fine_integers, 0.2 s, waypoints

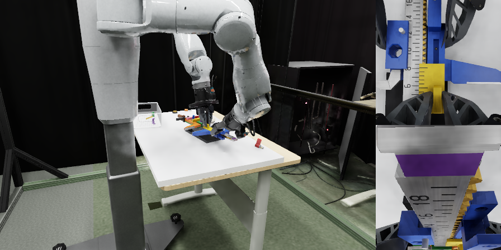R 399 -9 61, -13 71 -69, -98 -19 0, 67. L 362 46 82, 5 -26 -96, -98 -19 0, 8. Camera -75 -883 422, 33 89 -32, 94 -35 0
39863,-855,6112,-19256,15954,8231,6704,36242,4576,8207,22826,-18807,3121,777

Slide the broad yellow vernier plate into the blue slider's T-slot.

39853,-856,6110,-19283,15940,8244,2536,36437,3497,8207,22805,-18810,3180,0
